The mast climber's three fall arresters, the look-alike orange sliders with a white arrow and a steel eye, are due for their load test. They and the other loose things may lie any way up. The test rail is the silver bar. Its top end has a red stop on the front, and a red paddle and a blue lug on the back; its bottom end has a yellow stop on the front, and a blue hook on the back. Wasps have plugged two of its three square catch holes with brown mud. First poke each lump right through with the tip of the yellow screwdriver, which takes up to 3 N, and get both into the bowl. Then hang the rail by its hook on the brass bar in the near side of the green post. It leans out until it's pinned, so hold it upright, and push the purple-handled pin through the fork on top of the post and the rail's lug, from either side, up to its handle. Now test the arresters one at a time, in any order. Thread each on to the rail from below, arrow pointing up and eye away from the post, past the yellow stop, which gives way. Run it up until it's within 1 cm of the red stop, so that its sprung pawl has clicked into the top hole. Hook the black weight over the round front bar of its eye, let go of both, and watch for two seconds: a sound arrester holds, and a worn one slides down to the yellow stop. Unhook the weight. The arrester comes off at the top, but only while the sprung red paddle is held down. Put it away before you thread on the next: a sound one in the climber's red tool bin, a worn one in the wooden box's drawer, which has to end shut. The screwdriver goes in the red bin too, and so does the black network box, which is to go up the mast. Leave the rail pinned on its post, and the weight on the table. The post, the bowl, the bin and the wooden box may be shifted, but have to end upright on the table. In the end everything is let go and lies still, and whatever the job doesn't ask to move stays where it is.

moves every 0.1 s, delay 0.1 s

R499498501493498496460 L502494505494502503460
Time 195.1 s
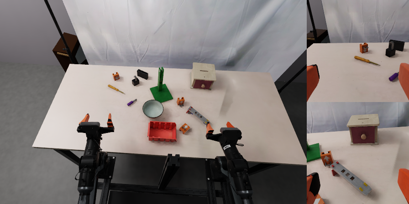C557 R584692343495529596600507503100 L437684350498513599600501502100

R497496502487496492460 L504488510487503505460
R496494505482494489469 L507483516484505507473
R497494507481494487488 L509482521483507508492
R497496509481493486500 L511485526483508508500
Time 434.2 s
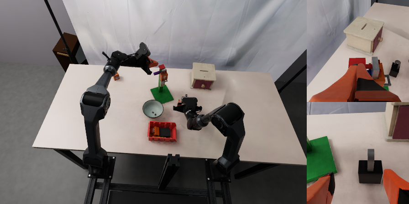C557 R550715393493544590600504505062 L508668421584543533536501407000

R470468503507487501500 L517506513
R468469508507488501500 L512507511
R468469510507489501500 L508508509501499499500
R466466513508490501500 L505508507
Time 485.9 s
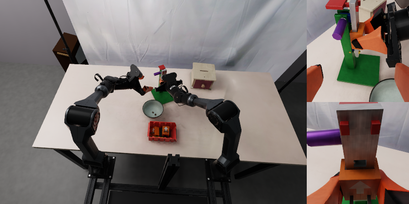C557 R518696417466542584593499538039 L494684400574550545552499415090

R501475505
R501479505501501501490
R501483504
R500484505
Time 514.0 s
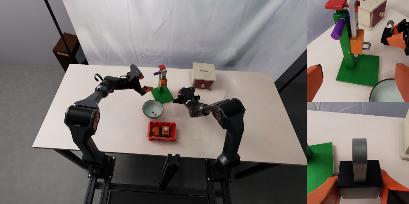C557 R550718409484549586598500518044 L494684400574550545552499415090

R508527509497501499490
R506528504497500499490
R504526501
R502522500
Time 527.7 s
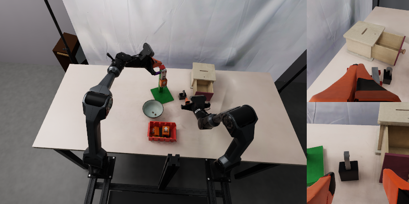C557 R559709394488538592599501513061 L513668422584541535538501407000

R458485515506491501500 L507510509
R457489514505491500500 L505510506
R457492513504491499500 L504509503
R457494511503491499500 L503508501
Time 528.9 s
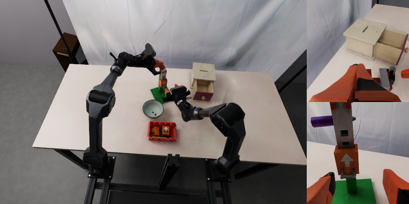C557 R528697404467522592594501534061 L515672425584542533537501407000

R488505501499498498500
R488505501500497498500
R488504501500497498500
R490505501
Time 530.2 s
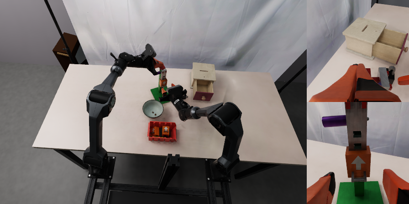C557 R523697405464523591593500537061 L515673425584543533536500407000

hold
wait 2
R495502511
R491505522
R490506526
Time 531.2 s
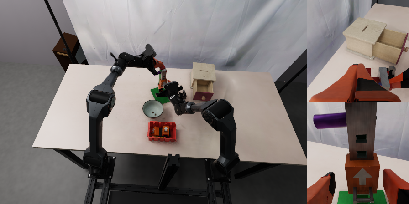C557 R518700414464523590593500537061 L515673425584543533536500407000

R499502511 L501505501
R500501508 L499507502
R501501506 L497508503500500499500
R502500504 L497507504
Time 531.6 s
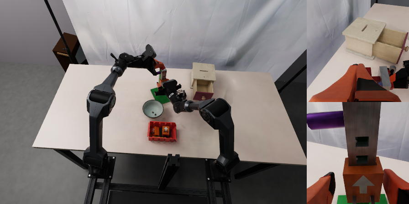C557 R517701418464523590593500537061 L515674425585542533535501406000

R503499503 L497507504
R503499502 L497507504
R503499502 L496507504
R502499502 L496507504
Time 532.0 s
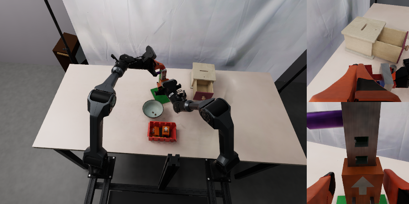C557 R517702418464523590593500537061 L516676425585541532535501406000

L496509503
R501499500499500500460 L496509503
R501500500499500500460 L496510503
R500500500500500500460 L496510502
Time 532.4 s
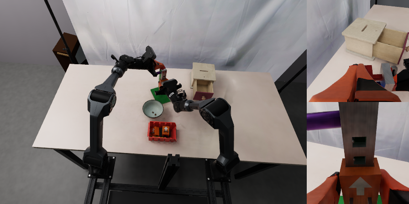C557 R518702418464524590593500537042 L516676426586540532535502406000

R500499500500500500462 L496509502
R500499500500500500462 L496508502
R500499500500500500462 L496508502
L496508502
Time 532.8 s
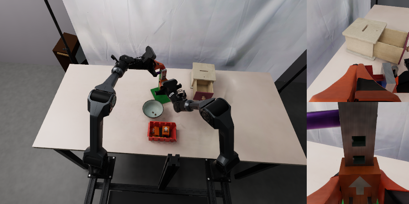C557 R518702418464524590593500537039 L516676426586540533535502406000

L497507501
L497505500
L498504500
L499503500
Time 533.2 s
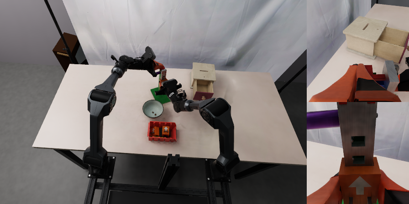C557 R518702418464524590593499537039 L515677426585540533536501407000

L499503500
L499502500
hold
R500496500
R499493500502500501490
R499491500
R499488500503500501490
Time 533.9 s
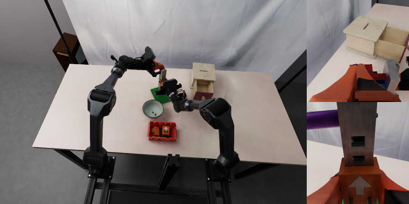C557 R518702418464524590593499537039 L515678427585541533536501407000

R499484500503500501490
R499480501504500501490
R499476501504500501490
R499475501504501501490
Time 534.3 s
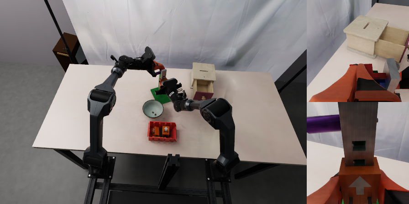C557 R517700418463524590593499538039 L514678427585541533536501407000

R499476501503501501490
R499477501
R499476501503500502490
R499472501504501502490
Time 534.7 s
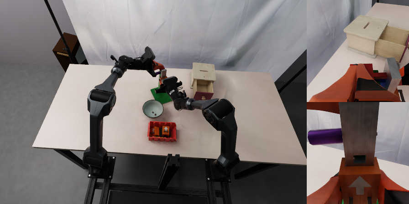C557 R517697418464526590593498538039 L514678427585541533536501407000

R499469501504501503490
R499472501503500502490
R499477500
R499477501503500501490
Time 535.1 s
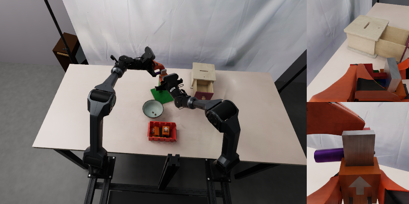C557 R517690418464524590593499538039 L514678427585541533536501407000

R500476501503501501490
R500475501503501502490
R500477501503501502490
R499474501504501502490
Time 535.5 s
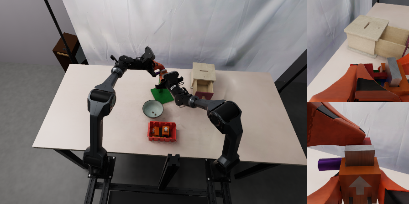C557 R517687418464525590592499538039 L514678427585541533536501407000

R500470501504501502490
R499472501503501502490
R499475501503501501490
R499476500
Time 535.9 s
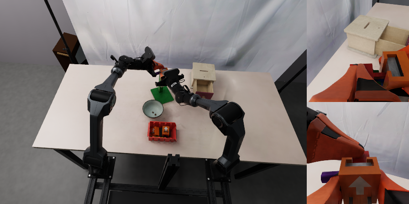C557 R517681419464524590593499538039 L514678427585541533536501407000

R499476500
R499477500
R499476500
R499477500
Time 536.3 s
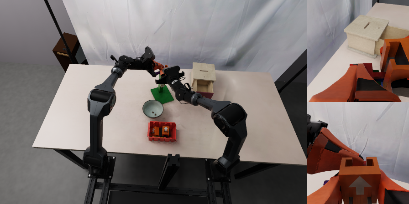C557 R517676419464523590593498537039 L514678427585541533536501407000

R499477500
R499479500
R500482500
R500485500
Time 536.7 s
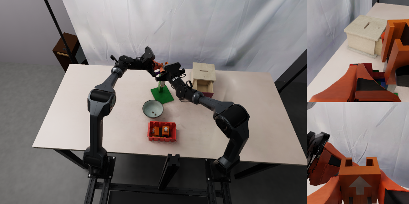C557 R517670419464522591593498537039 L514678427585541533536501407000

R500489500
R500492500
R500495500
R500495500
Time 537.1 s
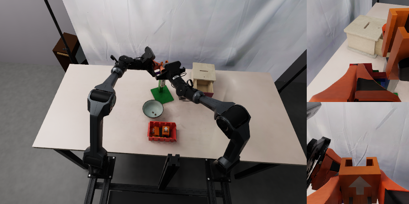C557 R517668419464522591593498537039 L514678427585541533536501407000

R500495500
R500495500
R500495500
R500496500
R500497500
hold
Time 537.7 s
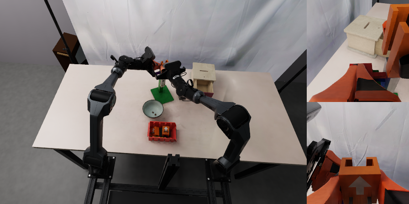C557 R517667419464522591593498537039 L514678427585541533536501407000

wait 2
R504498489498499500490 L502494497
R508497478496498500490 L504487494499501500500
R507496479491494501490 L501480495
R503498486486491501490 L498472496
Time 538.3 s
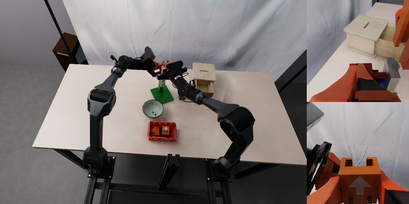C557 R519664415463521590593500538039 L514678427585542533536500407000

R508501494480490500490 L487468498
R514501500478491498490 L476466500502499500500
R522502500478495496490 L464470501
R529505498479499494490 L457471501503498500500
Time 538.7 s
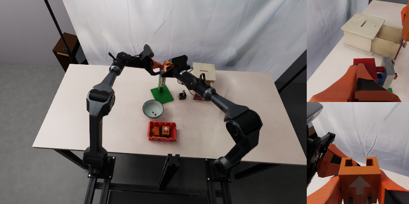C557 R521662414454537581588510546039 L511675426584544530534497406000

R531508497481501493490 L458473500504499500500
R536511498482504493490 L461484493503500501500
R540512498482506493490 L464493488503500502500
R537512498484507493490 L471496486503500502500
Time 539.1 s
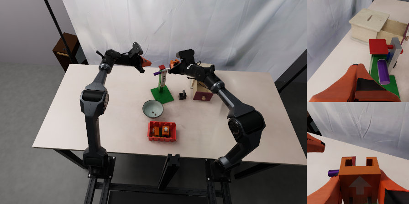C557 R531662413457554572589513543039 L497674426583546531536496407000

R537519502485508493490 L485503485503501502500
R536526506485508493490 L498507483504501501500
R535531508485508493490 L504508483504501501500
R534538509484508494490 L510506488505499500500
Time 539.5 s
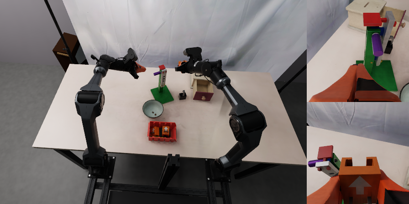C557 R542664414466566567593513534039 L490681420582550528535495406000

R533542509484509494490 L516502492505499500500
R533543510484509494490 L520501493505499499500
R525534507488507495490 L516495496505499499500
R527534505488507495490 L512490499505498498500
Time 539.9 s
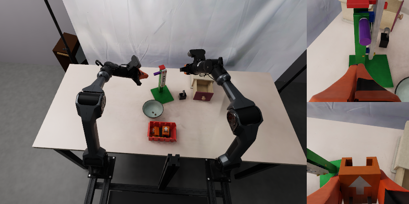C557 R552674417475576560596513524039 L494689416581552527534496406000

R530535505487507495490 L510488502505498498500
R534539505485509495490 L510487502505498498500
R528533503488507496490 L508486502504498498500
R528533500487507496490 L507485504504498498500
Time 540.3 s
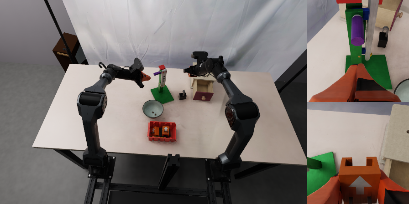C557 R560683419482583553598511515039 L497691415581552528534497406000

R531534500487508496490 L507482506504498498500
R536538500485509495490 L508482506504498498500
R529532498488508496490 L507482506504498498500
R530532496487508496490 L506482507504498498500
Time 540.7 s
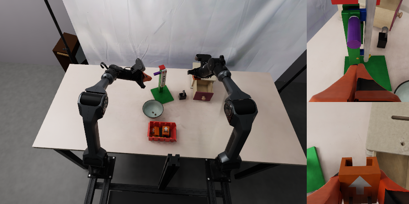C557 R568691420489589544599509507039 L499691414580553528534497406000

R532533495486508496490 L505482507504498498500
R536536494485509496490 L504482507504498497500
R536541492484510495490 L503484507504498498500
R534543491483509495490 L503484506504498498500
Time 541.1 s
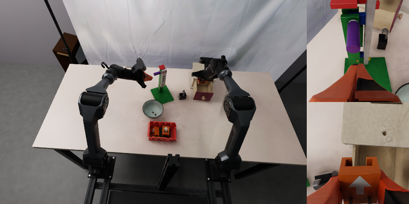C557 R577699419495594535600506498039 L500691415580552528534498406000

R523545492484506497490 L503484506504498498500
R515546492485504498490 L503484506503498498500
R509544493487503498490 L503486506503499498500
R506541493488502498490 L504489504502499498500
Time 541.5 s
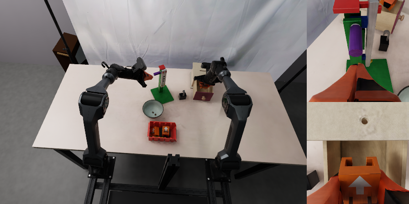C557 R583712418499597522600503492039 L501689416580552530535499406000

R505534493490501498490 L505493503
R504528493491501499490 L505495502
R504521493492501499490 L505496502
R504516492493501499490 L504498502
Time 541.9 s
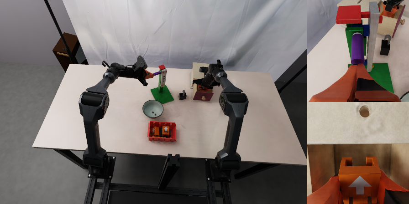C557 R584720418499599516600502491039 L502687417581550531535500406000

R504512492494501499490 L503499502
R504510492495501499490 L503500502
R504508492495501499490 L502500502
R504508492495501499490 L502500501
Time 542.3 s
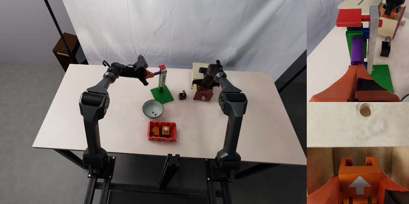C557 R584722418499599514600502491039 L503687417581550531536500407000

R504508492495501499490 L502501501
R504509492496501499490 L502501501
R504508494496501499514 L493501498
R503505495497501499514 L484501495
